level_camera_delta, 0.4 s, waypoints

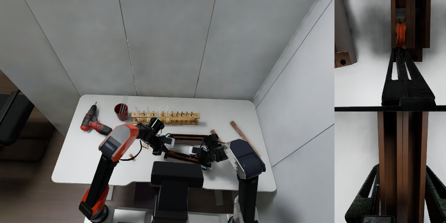R 163 1012 357, -49 87 12, 24 0 97, 42. L 12 995 406, 58 81 -13, -23 1 -97, 0. Camera 1042, 1 83 56, 100 -1 0

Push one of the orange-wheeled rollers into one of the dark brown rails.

R500500500500500500458 L492503501500501502500
